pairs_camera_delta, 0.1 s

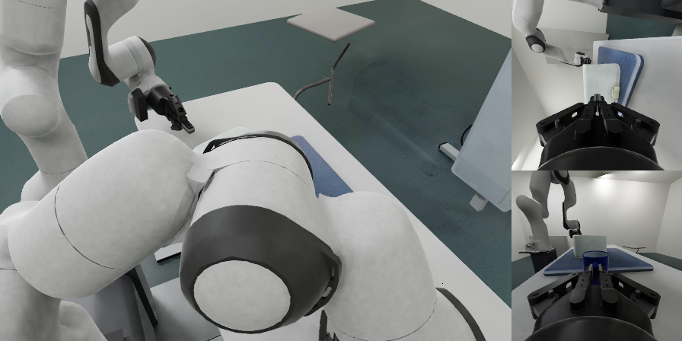R 148 247 717, -34 -61 71, 94 -23 25, 11. L -192 -123 1037, 66 64 -39, -14 61 78, 1. Camera 740, 0 -73 -68

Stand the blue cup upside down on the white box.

R: position x=+1 y=-2 z=-2 rotation rx=-0.5 ry=+0.3 rz=-0.2 grip=-10 | L: position x=+0 y=+0 z=+0 grip=-1
